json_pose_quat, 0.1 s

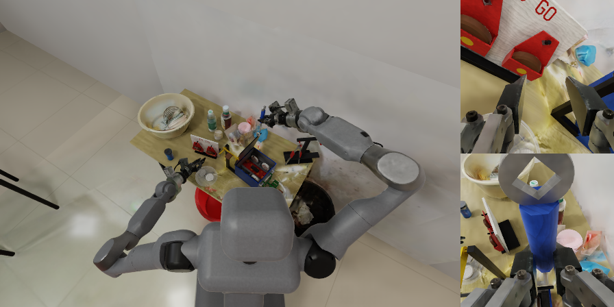R 625 -76 398, 50 59 -63, 76 -65 0, 18. L 540 236 133, 80 -49 -34, -23 -78 59, 39. Camera -101 48 1292, 51 2 -86, 2 -100 -1
{"right": {"position": [0.625, -0.076, 0.398], "rotation": [0.179, -0.819, -0.381, -0.389], "gripper": 0.018}, "left": {"position": [0.540, 0.236, 0.133], "rotation": [0.329, 0.817, 0.050, 0.470], "gripper": 0.039}}

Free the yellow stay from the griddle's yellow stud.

{"right": {"rotation": [0.180, -0.819, -0.381, -0.389], "gripper": 0.003}, "left": {"position": [0.526, 0.217, 0.151], "rotation": [0.395, 0.797, 0.096, 0.447], "gripper": 0.038}}
